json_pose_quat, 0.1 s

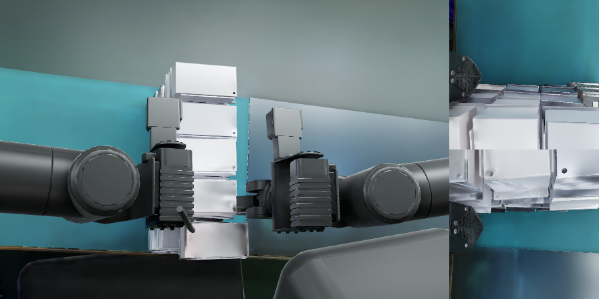R 199 -100 84, 0 4 -100, -6 -100 -4, 0. L 213 66 86, 0 -4 -100, -6 -100 5, 0. Camera 146 206 967, 16 -30 -94, -6 -96 29
{"right": {"position": [0.199, -0.100, 0.084], "rotation": [0.022, -0.999, 0.032, 0.001], "gripper": 0.000}, "left": {"position": [0.213, 0.066, 0.086], "rotation": [0.022, 0.999, -0.030, -0.001], "gripper": 0.000}}

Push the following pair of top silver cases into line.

{"right": {"position": [0.199, -0.108, 0.085], "rotation": [0.028, -0.999, 0.030, -0.002]}, "left": {"position": [0.213, 0.067, 0.086], "rotation": [0.027, 0.999, -0.031, 0.000]}}
